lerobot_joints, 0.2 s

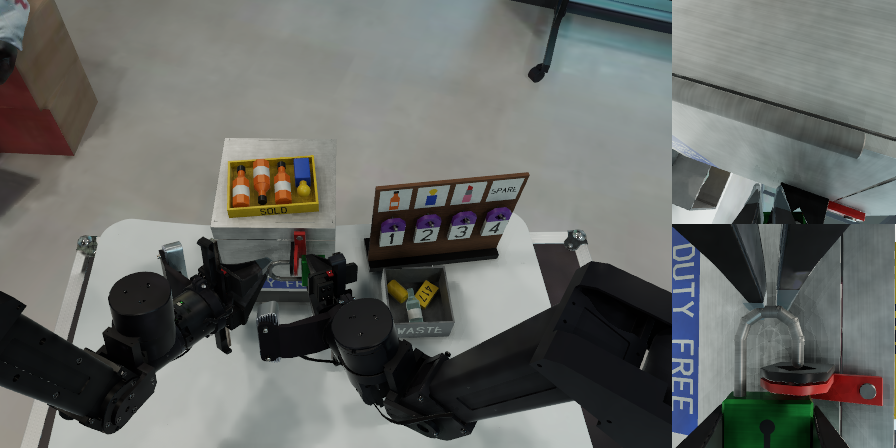R joints 53 106 35 54 29 -74, 331 1 158, 87 38 -30, 33 -2 94, 42. L joints -29 104 24 66 14 -97, 345 66 154, 70 -66 -26, 34 -2 94, 6. Camera -28 -5 780, 57 -3 -82, -4 -100 1
{"right_j1.pos": 52.6, "right_j2.pos": 106.2, "right_j3.pos": 35.3, "right_j4.pos": 53.7, "right_j5.pos": 28.8, "right_j6.pos": -73.8, "right_grip.pos": 48, "left_j1.pos": -28.8, "left_j2.pos": 103.6, "left_j3.pos": 23.8, "left_j4.pos": 66.0, "left_j5.pos": 14.0, "left_j6.pos": -96.6, "left_grip.pos": 7}

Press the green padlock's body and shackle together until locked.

{"right_j1.pos": 52.7, "right_j2.pos": 106.2, "right_j3.pos": 35.3, "right_j4.pos": 53.7, "right_j5.pos": 28.7, "right_j6.pos": -73.9, "right_grip.pos": 0, "left_j1.pos": -30.6, "left_j2.pos": 104.3, "left_j3.pos": 24.8, "left_j4.pos": 65.9, "left_j5.pos": 12.9, "left_j6.pos": -97.1, "left_grip.pos": 8}
